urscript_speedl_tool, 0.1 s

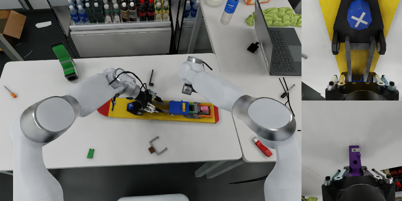R 216 856 645, 21 71 67, -95 -1 30, 24. L 54 855 416, 74 68 -5, 7 0 100, 48. Camera 896, 0 88 47, 100 0 0

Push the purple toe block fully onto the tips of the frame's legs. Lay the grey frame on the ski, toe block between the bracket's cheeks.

speedl(in_tool([0.000, 0.000, 0.000, 0.00, 0.00, 0.00]), a=5) # right
rq_move(230) # right
speedl(in_tool([-0.060, -0.002, -0.107, 0.00, 0.00, 0.00]), a=5) # left
rq_move(160) # left
